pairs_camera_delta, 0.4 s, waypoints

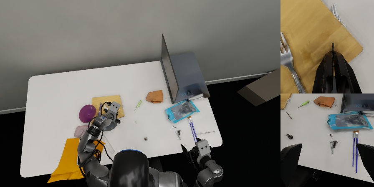R 244 240 797, -34 -45 83, 93 -32 21, 82. L -149 126 1022, 20 -8 98, 89 43 -15, 3. Camera 1020, 1 -38 -93

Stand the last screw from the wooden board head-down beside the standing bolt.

R: position x=+0 y=+0 z=+0 | L: position x=-2 y=-8 z=-31 rotation rx=-1.2 ry=-0.2 rz=+0.0 grip=-2
